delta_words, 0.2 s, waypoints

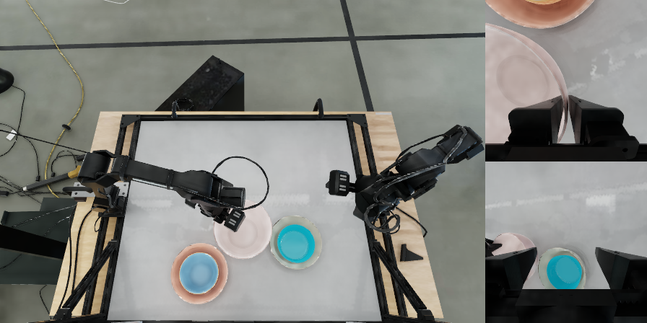R 268 763 271, -42 86 28, 90 43 1, 78. L -83 914 225, 11 99 -8, -85 14 51, 6. Camera 1008, -1 91 42, 100 1 0

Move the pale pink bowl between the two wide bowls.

R away 1 tipaway 0 open 1 L right 1 down 2 near 6 tipaway 0 close 6
